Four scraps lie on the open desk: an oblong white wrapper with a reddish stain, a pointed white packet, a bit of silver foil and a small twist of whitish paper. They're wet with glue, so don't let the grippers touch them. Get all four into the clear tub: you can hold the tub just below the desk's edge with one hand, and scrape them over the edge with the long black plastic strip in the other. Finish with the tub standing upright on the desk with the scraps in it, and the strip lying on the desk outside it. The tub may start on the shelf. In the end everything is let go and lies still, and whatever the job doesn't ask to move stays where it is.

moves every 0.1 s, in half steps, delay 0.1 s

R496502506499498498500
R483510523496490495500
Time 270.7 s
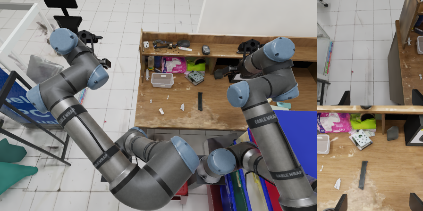C559 R598656392500589546600499502088 L432651396497587550600503500087

R462522553494476489500
R434538587490462485500
R406560619486446480500
R377584644482430475500
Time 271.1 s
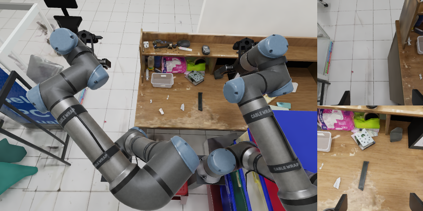C559 R593659399499590543599495512088 L432651396497587550600503500087

R351612662480418469500
R377594629485432476500
R360618634482426475500
R344644635481418473500
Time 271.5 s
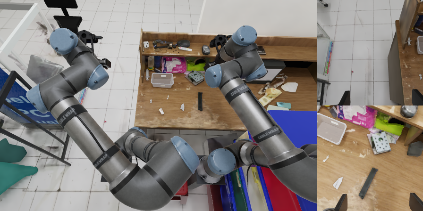C559 R577671416498594535589486542088 L432651396497587550600503500087

R374620607484434480500
R353650610483424477500
R339676607481416477500
R369646583485432482500
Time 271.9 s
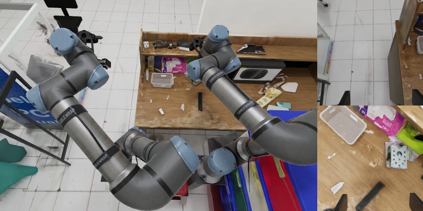C559 R560687430498596528570482569088 L432651396497587550600503500087

R356672582482424481500
R349692571482422481500
R381656553485438484500
R376672546485434484500
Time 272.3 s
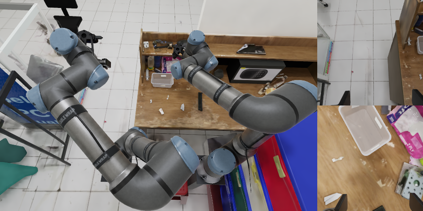C559 R543708440498598519544483588088 L432651396497587550600503500087

R381674536484436487500
R386676528484436487500
R399662521485442489500
R421628512490456491500
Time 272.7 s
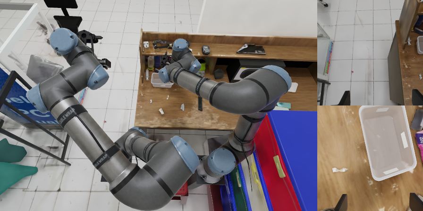C559 R530728444500599513519487597088 L432651396497587550600503500087

R449586506493470494500
R469550503497482497500
R484526502497490499500
R490512502
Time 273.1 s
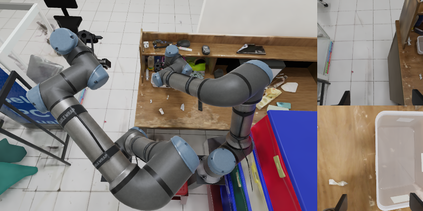C559 R524738445501599510506490599088 L432651396497587550600503500087

R494506500
R496502500
hold
hold
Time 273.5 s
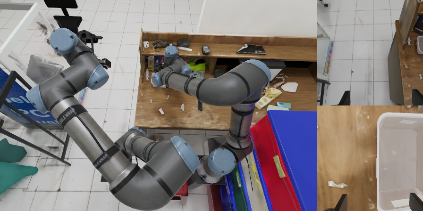C559 R523739445501600510505490599088 L432651396497587550600503500087

hold
hold
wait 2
R501508502500502500481
R501514504500502500481
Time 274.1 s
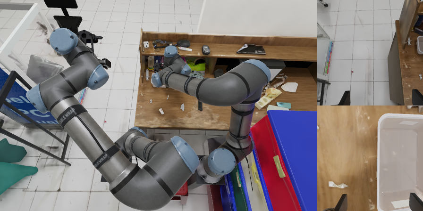C559 R523739445501600510505490599088 L432651396497587550600503500087

R502518506500502500481
R502522506
R502524506500502500477
R504524505500502500482
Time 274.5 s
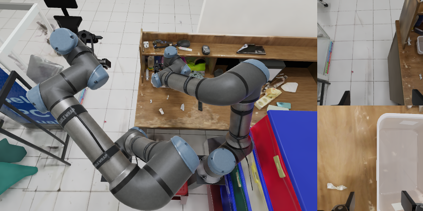C559 R523741446500600510506490599069 L432651396497587550600503500087

R504522505500502500482
R504520505500502500470
R503520503500502500484
R503518503500502500488
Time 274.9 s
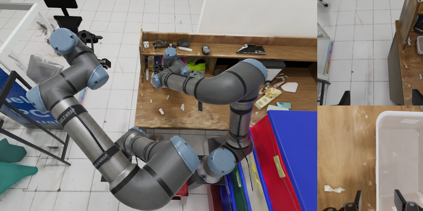C559 R523743446500600510506490599051 L432651396497587550600503500087

R503516503500502500478
R503514501500502500488
R504514500500500500490
R504512500500500500490
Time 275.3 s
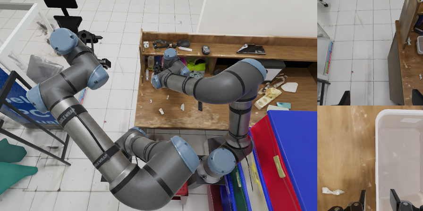C559 R523745446500600510507490599030 L432651396497587550600503500087

R504512500500500500493
R504512500500500500494
R503512501500500500494
R503512501500500500494
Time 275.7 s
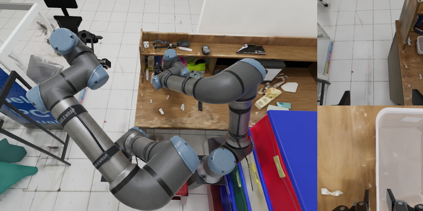C559 R523746446500600510507490599024 L432651396497587550600503500087

R503510501
R503510501
R503510501
R504510500
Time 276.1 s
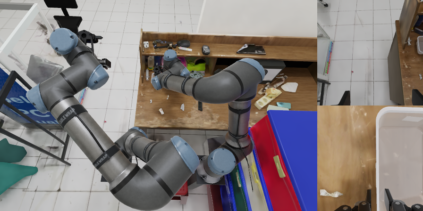C559 R523747446500600510507490599023 L432651396497587550600503500087

R504510500
R504510500
R504510500
R503508501
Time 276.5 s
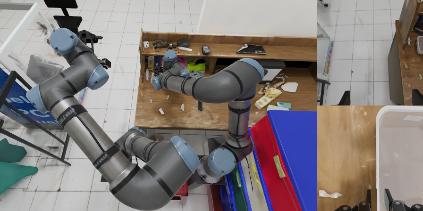C559 R523748447500600510507490599023 L432651396497587550600503500087

R503506501
R503504501
R503502501
hold
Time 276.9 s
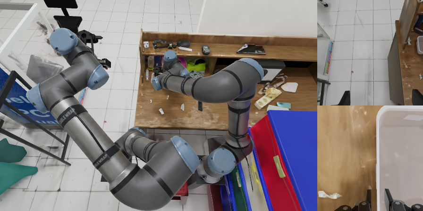C559 R523749447500600510507490599023 L432651396497587550600503500087

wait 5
R500500500500500500478
R499500498500500500478
R499500498500500500478
hold
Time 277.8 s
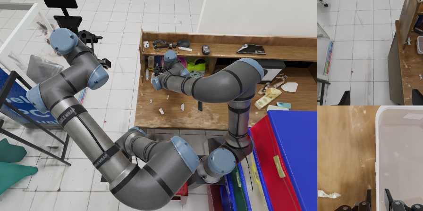C559 R523749447500600510507490599008 L432651396497587550600503500087

R499500498500500500493
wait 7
R500482500
R500466500
R500434500
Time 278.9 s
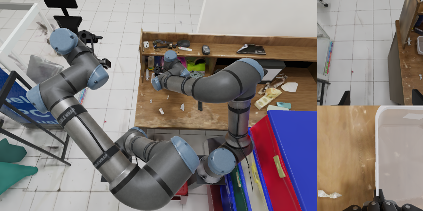C559 R523748446501600509507491599003 L432651396497587550600503500087

R499402503
R499414503
R499434503
R499460503
